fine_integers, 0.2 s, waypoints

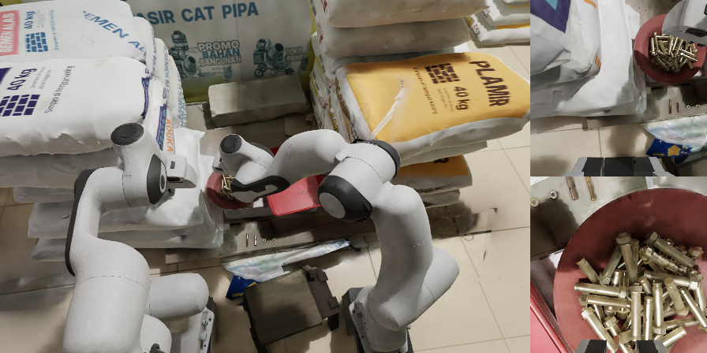R 477 119 215, 15 -5 -99, 30 95 0, 17. L 302 322 473, 5 0 -100, -3 -100 0, 17. Camera -152 43 1302, 50 -1 -87, -5 -100 -2
47697,11861,21498,4588,29502,-336,1697,30186,32153,47285,31393,-520,854,1729

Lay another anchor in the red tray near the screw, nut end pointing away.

48342,13475,20142,5019,29613,-376,1859,30205,32157,47288,31392,-516,876,1803
